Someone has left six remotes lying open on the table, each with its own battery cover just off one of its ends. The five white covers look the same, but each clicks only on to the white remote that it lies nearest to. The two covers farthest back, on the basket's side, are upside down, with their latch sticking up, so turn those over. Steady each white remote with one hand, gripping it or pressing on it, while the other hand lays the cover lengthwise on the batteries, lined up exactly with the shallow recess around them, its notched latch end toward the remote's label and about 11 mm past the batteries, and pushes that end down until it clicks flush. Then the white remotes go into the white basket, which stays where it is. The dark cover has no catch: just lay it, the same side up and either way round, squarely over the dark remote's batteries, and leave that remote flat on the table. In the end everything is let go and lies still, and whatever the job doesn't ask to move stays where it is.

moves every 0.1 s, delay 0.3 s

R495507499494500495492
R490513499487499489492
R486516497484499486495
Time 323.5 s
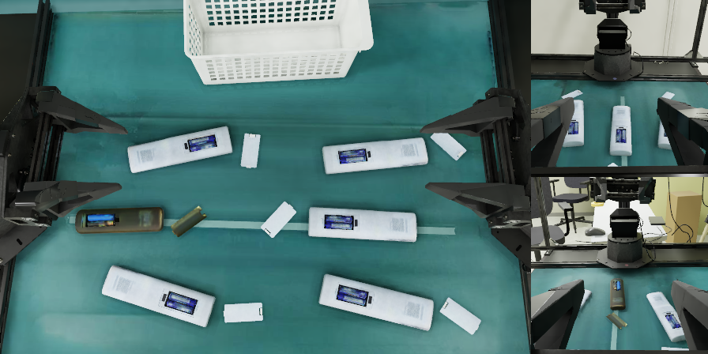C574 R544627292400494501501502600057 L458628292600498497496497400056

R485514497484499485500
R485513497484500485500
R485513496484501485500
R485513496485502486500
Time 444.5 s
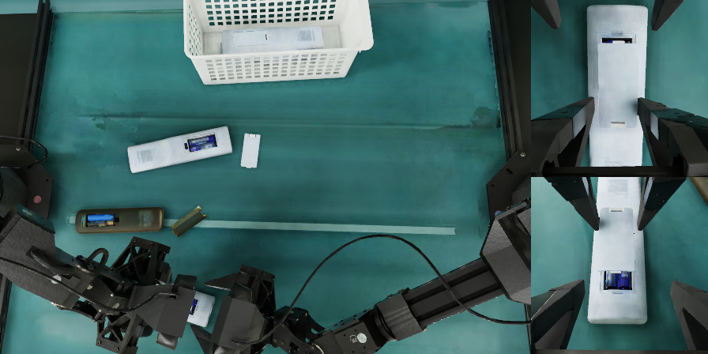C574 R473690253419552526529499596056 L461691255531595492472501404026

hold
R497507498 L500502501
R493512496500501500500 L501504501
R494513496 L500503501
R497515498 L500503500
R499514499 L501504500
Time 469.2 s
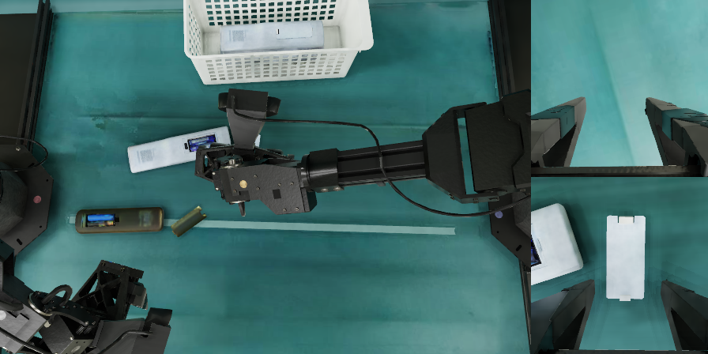C574 R493700315505590544599499489042 L455675246527596495472503404039

R504507506
R500500500500500500500
hold
hold
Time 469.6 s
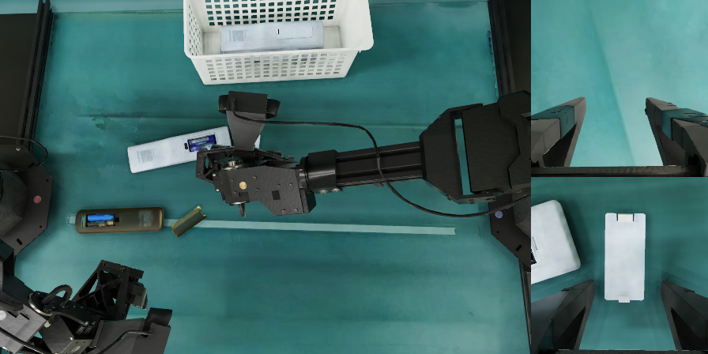C574 R493702315506590544599499489042 L455675246527596495472503404039

hold
R500501501500500500495
R501501501500500500495
R501501501500500500490
R501501501500501499490
R501501501500501499490
R501501501500501500490
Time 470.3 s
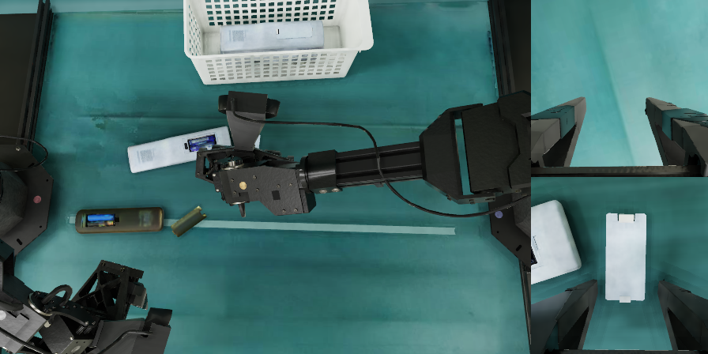C574 R493702315505590544599499490036 L455675246528596495472503404039

R501501501500500500490
R501501501500500500490
R500501500500500500495
R500492499495499504495 L503500508499506494508
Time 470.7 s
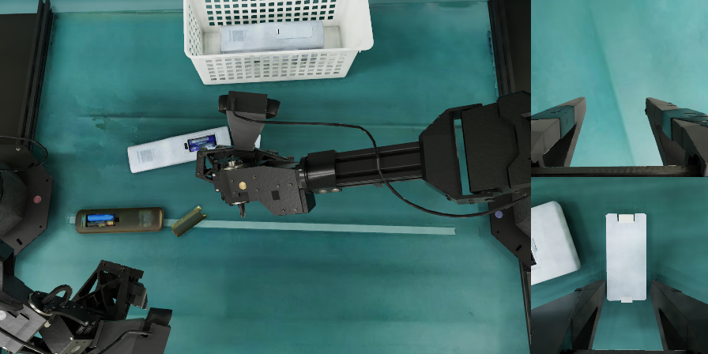C574 R493702315506590544599499489027 L455675246528596495472503404039

R501483498490497509495 L507499517499511488508
R501480497486497514505 L509499525500514484505
R499478498485497518500 L511500529501514483500
R499479498486498520500 L510501530503514483500
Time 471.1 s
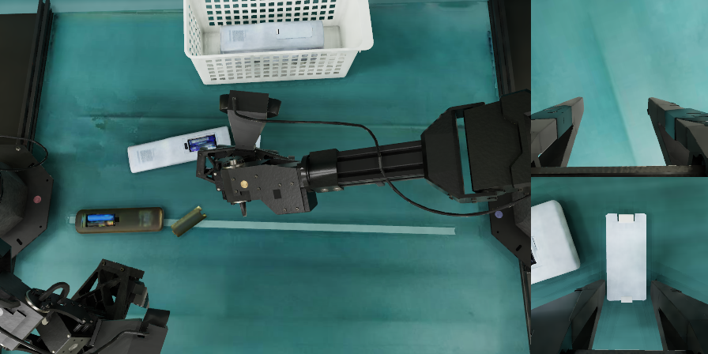C574 R493701314504591541600500490027 L456675246531595492468503405044

R498479498486499521500 L509501529503513483500
R498479497488499522500 L509502529505513483500
R499479498489500522500 L509502529506513482500
R498478497490501523500 L509503530507512482500
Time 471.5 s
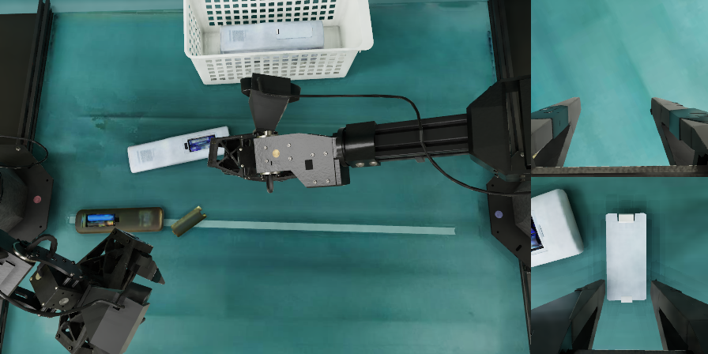C574 R494697313484596525598518492027 L460673255549586485453513413047

R499479498490502524500 L509503530508511483500
R498479498492503523500 L509502531509510483500
R499480499494504522500 L509503532511510484500
R499480498496504522500 L509503532512509484500
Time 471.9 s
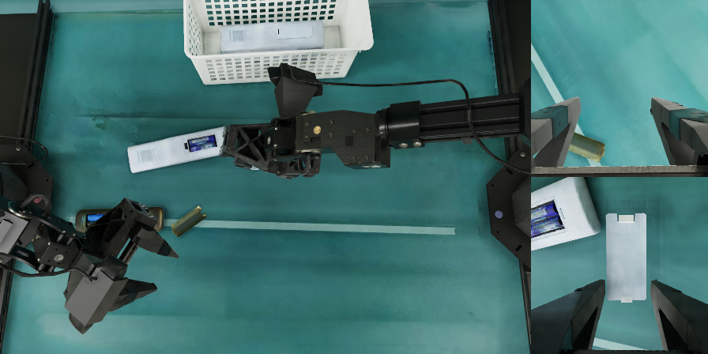C574 R494693311461591512590541487027 L464672265566573482444531423047

R500480497497504522500 L509503532512508484500
R500480498498506522500 L509504533513507485500
R501481498499507522500 L509505534513506486500
R501482496501506521500 L509506534513505487500
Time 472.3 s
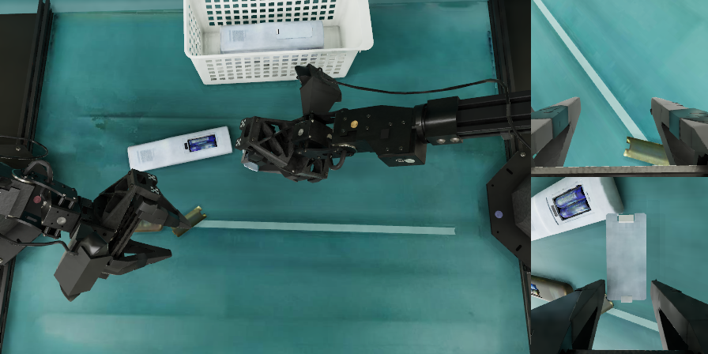C574 R494688309439579508577561480027 L469670276579559482444555437047

R501481492503505521500 L508507534514505487500
R502481490504506521500 L509506535514505487500
R503481491506507520500 L509506536514505487500
R504482491508507519500 L509505535513505487500
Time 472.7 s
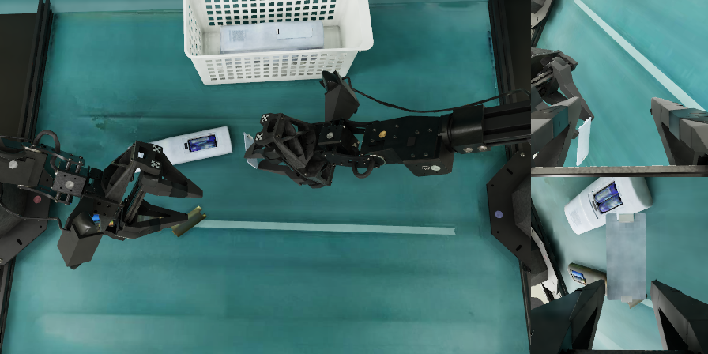C574 R495683309422562513557578474027 L474669288588544484453576455047

R504483491509508518500 L510505534513505486500
R505485492510509517500 L514502530512505485500
R506490492511508514500 L515502525510506485500
R505495494508506509500 L510503516505504490500
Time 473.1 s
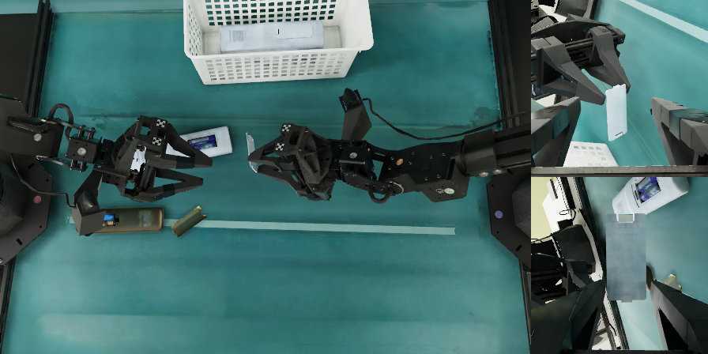C574 R495678307413544522538589476027 L477669298593532484464589473047

R504496495508506508500 L511503510504504491500
R504496496509506507500 L512504506504505491500
R505497495509505507500 L513503505504505491500
R504498496507504504500 L508504505502503494500
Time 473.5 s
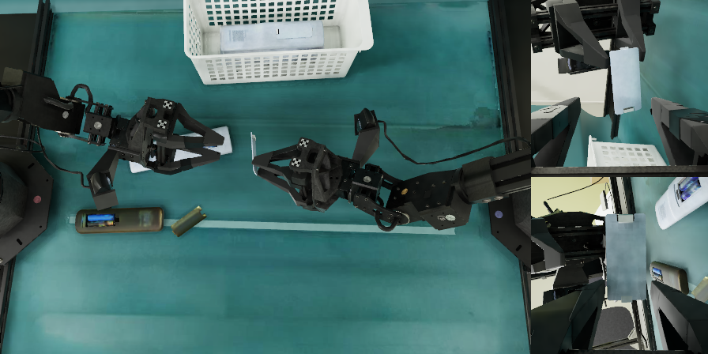C574 R496673304409522535517597483027 L483668307597516480482598490047

R503499497506504503500 L507504504501503495500
R503499496506504503500 L506504503501503496500
R502498495507504504500 L506504503501502496500
R501496495507504504500 L507504502502502495500
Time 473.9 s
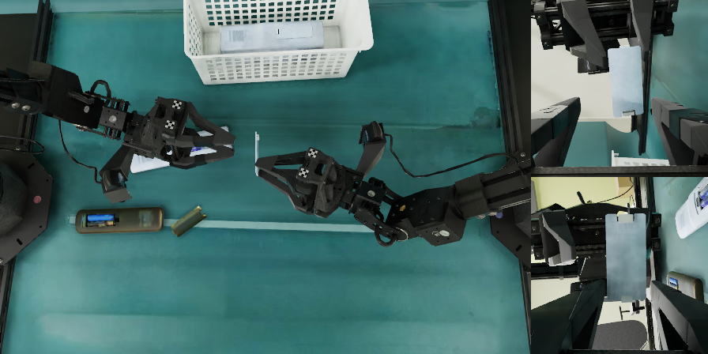C574 R497671303410512542509599489027 L487668308596507474492600498047

R501495496507504504500 L507504502502503495500
R500496496506503504500 L504504502500502497500
R499498497504501502500 L501504502
R499498497 L500504503
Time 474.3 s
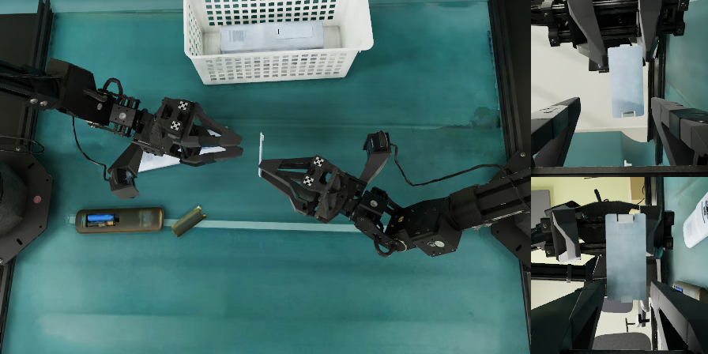C574 R499670302412506547504600495027 L490668308595502470499600503047

R499499498 L499504503
R498499498 L499504503
R499499498 L499503502
R499499498 L499503501
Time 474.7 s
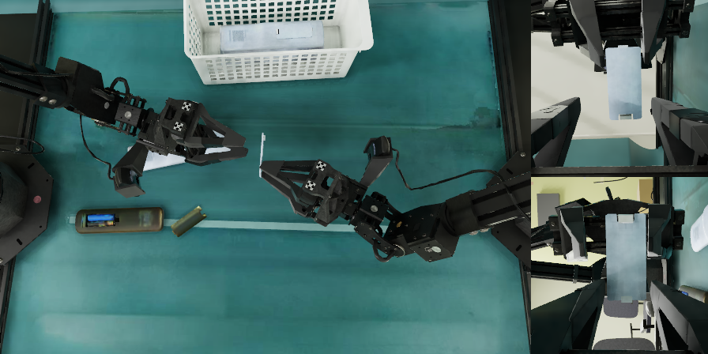C574 R499670302413503549502600497027 L491668308595500468501600503047

R499499498 L499501501
hold
hold
hold
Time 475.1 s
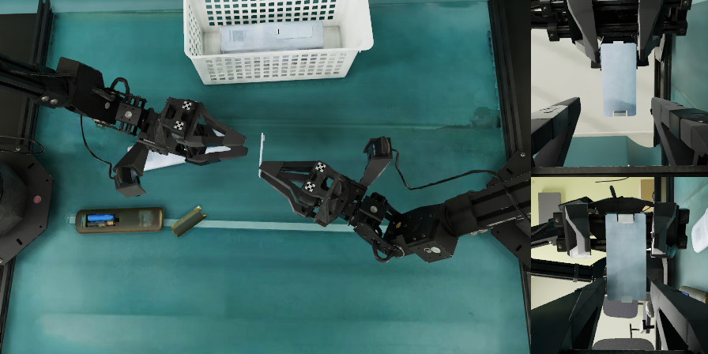C574 R499670302413502549502600499027 L491668308595500468501600503047

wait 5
L506500499500501500492
L510500499500502499492
L513500499
L511500498500503500500
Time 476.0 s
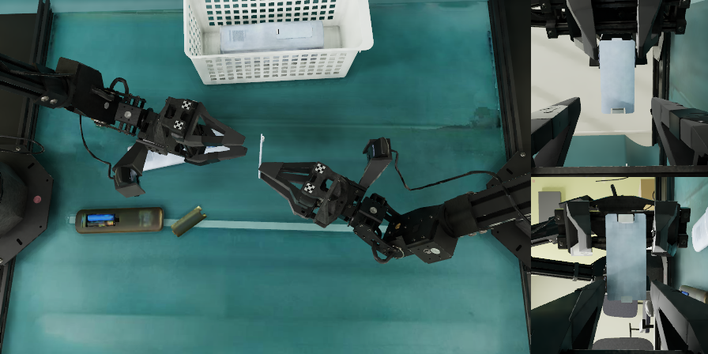C574 R498670301413502549502600499027 L491669308595500469500600502046

L511500497
L511500497
L512500497
L512500498
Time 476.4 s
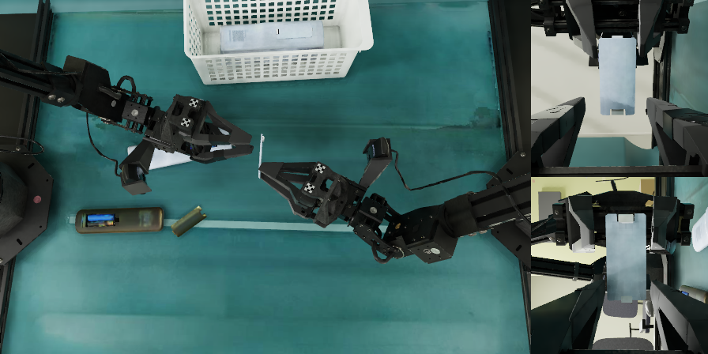C574 R498670301413502549502600499027 L493669309595500468501600501040

L509499498
L507499498
L505499498
L504500498
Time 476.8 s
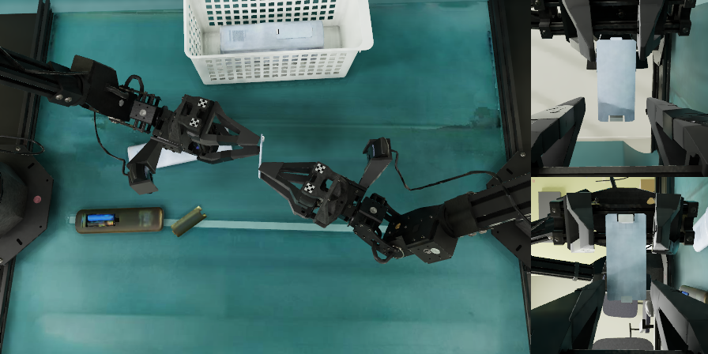C574 R498670301413502549502600499027 L496669309594500467500600501040

L504499498
L504499498
L503499499
hold
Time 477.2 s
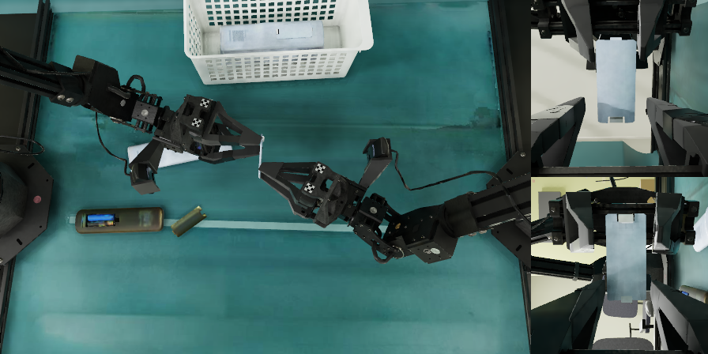C574 R498670301413502549502600499027 L497669309594500467500600501040

hold
hold
hold
L500500499500500500495
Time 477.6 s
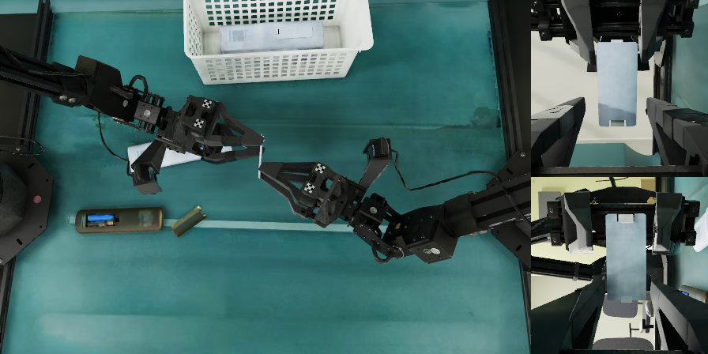C574 R498670301413502549502600499027 L497669308594500466501600501040

L500500499500500500495
L500500499500500500490
L500500500500500500490
L500500501500500500490
L500500500500500500490
L500500500500500500490
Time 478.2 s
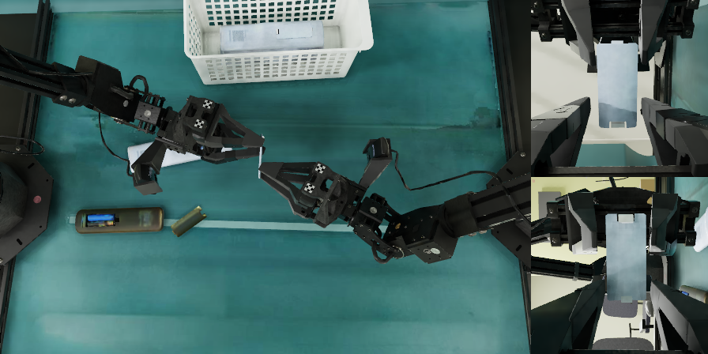C574 R498670301413502549502600499027 L498669308594500466501600501030

L500500501500500500495
L500500500500500500495
L500500500500500500495
L500500500500500500505
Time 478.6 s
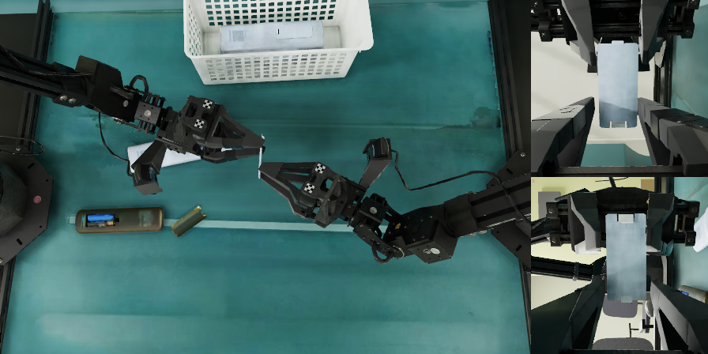C574 R498670301413502549502600499027 L498669308594500466501600501026

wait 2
R500499500500500500514
R500499500500500500510
R500499500500500500506
hold
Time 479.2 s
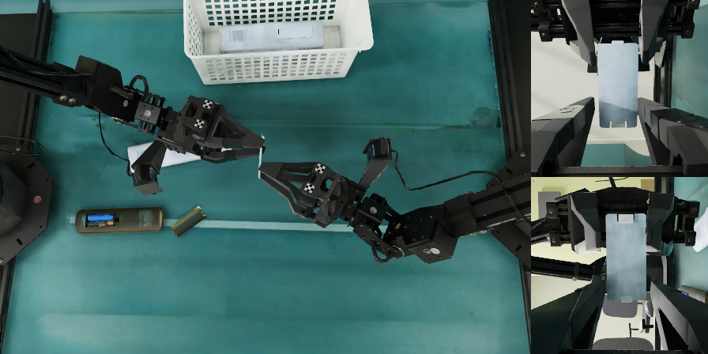C574 R498670301413502549502600499027 L498669308594500466501600501026

hold
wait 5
R507500501503496498520 L490500501498496505500
R515500502506492495520 L480501501495492511500
R512504508510489491511 L475499501493488514500
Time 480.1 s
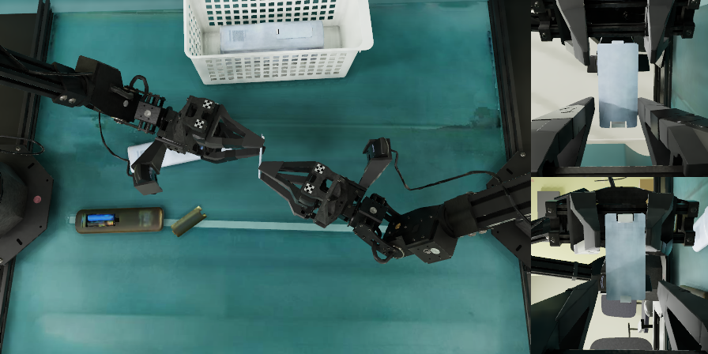C574 R498670301413502549502600499037 L498669308594500466501600501026

R505508516512489490500 L475498500492486515500
R499512521513489489500 L476499499491485515500
R497513522514489489500 L477500499491486514500
R495513521514488490500 L477502502489485514500
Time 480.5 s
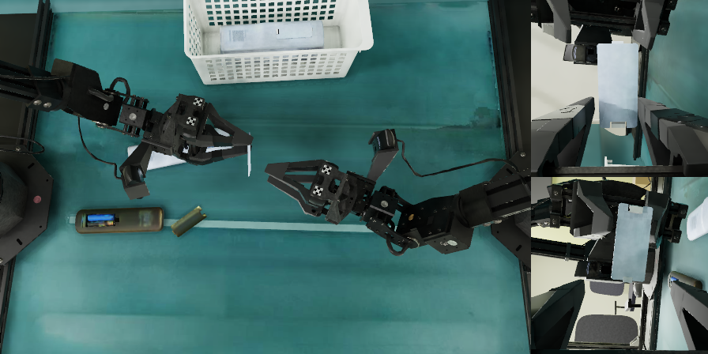C574 R501669301408504539508599508056 L492670309597511476487599494026

R495513521514489490500 L477504503489485513500
R494513521514490491500 L479506504488484513500
R493512519513490492500 L479507505487485512500
R493513518513490492500 L480508506487484511500
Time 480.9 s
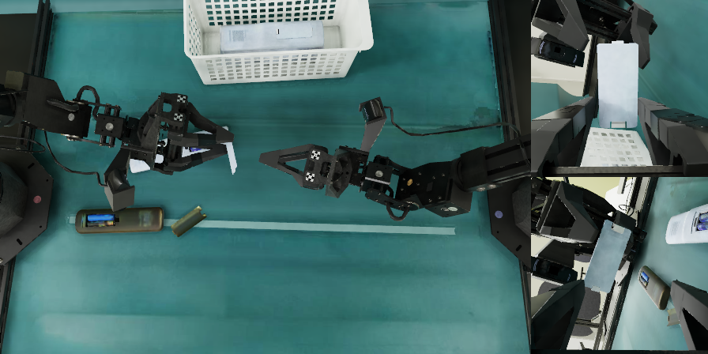C574 R499673307404510526517595526056 L485669310596526491473594478026

R493513519513491492500 L481509507487484511500
R492512519514491492500 L483510506486485511500
R492513519515490492500 L483511507486485511500
R492513519515490493500 L484511508486484510500
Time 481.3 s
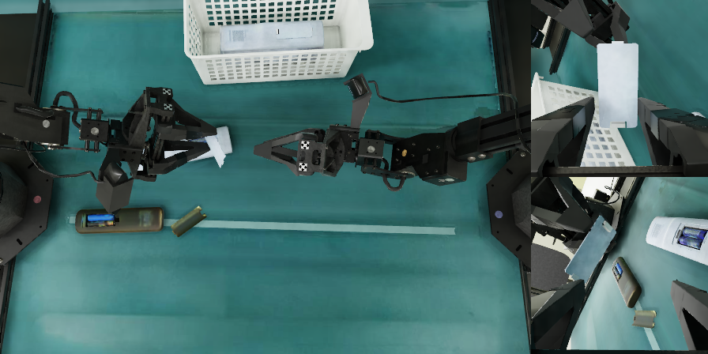C574 R497676313402516515521587544056 L478671312592539505466584457026

R492513518515490493500 L485510507487484510500
R492512515515490493500 L486510507486485509500
R491512514515490493500 L488509507486484509500
R492513513516490494500 L491507508487485508500
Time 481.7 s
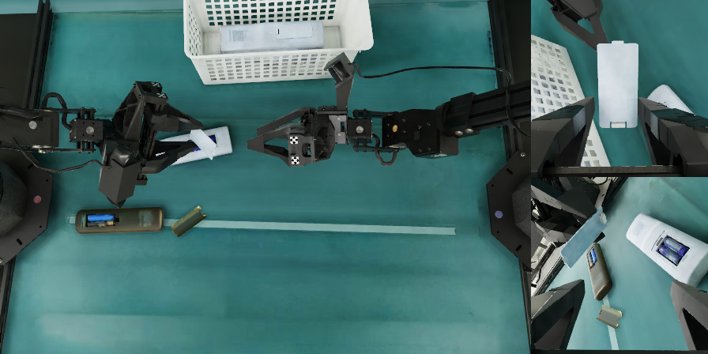C574 R494679318403523505521575562056 L473675315584552514467570437026

R491512512516490495500 L492507507487485508500
R491512510515490495500 L494506506487485508500
R491512509515490494500 L494506506487485508500
R491511509515490495500 L495507506487485509500
